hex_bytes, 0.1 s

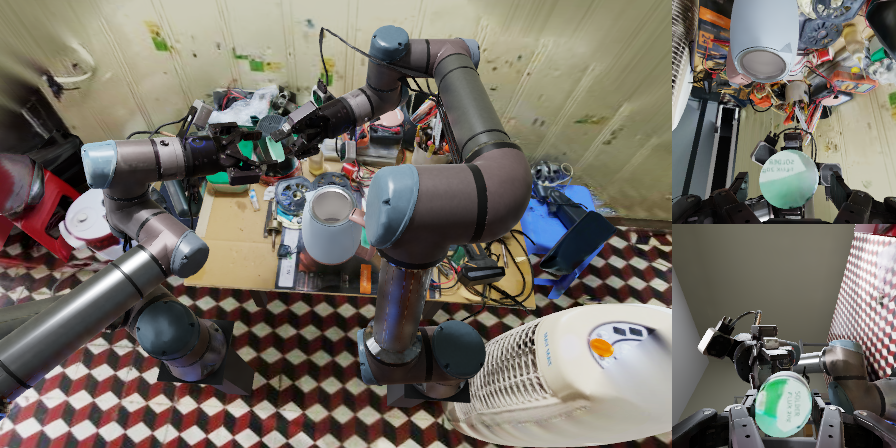R -108 641 541, -83 0 -56, 0 100 0, 54. L -128 635 529, 84 35 42, -44 -1 90, 81. Camera 1069, 2 87 49, 100 -2 0

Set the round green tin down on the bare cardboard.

800800800800800800D6F800801810800800800227
